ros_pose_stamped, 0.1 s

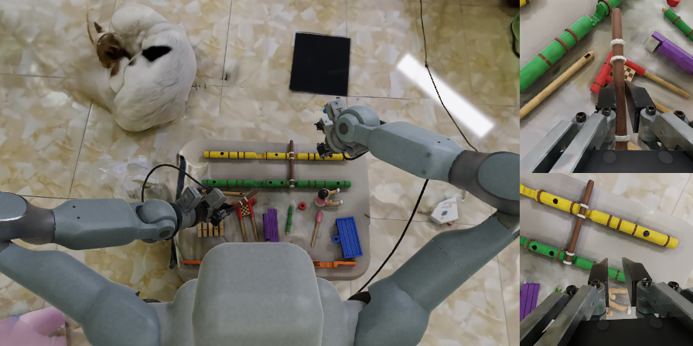R 483 -201 140, 17 11 -98, 34 -94 -4, 16. L 347 72 55, 30 -58 -76, -78 -61 15, 11. Camera -4 -2 1285, 35 -1 -94, -1 -100 0
right_pose: {position: {x: 0.4827, y: -0.2006, z: 0.1400}, orientation: {x: -0.980, y: -0.171, z: -0.093, w: 0.039}}
right_gripper: {position: 0.0162}
left_pose: {position: {x: 0.3470, y: 0.0718, z: 0.0552}, orientation: {x: 0.853, y: -0.387, z: 0.275, w: 0.215}}
left_gripper: {position: 0.0112}

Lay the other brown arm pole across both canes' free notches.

right_pose: {position: {x: 0.4838, y: -0.2019, z: 0.1410}, orientation: {x: -0.980, y: -0.171, z: -0.093, w: 0.037}}
right_gripper: {position: 0.0157}
left_pose: {position: {x: 0.3948, y: 0.0364, z: 0.0620}, orientation: {x: 0.892, y: -0.286, z: 0.296, w: 0.188}}
left_gripper: {position: 0.0000}
